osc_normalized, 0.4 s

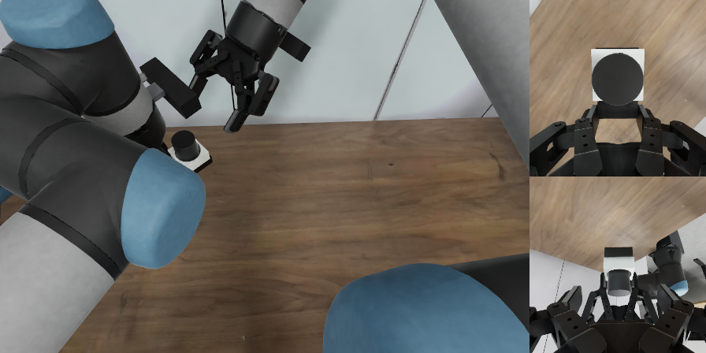R 497 74 362, -47 55 -70, -76 -65 0, 85. L 431 153 297, 6 -7 -100, -76 -65 0, 42. Camera 144 8 756, 51 -2 -86, -4 -100 0

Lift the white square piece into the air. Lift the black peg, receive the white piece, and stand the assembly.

[0.032, -0.034, 0.045, 0.000, 0.000, 0.000, -0.99, 0.000, 0.000, 0.000, 0.000, 0.000, 0.000, 0.95]
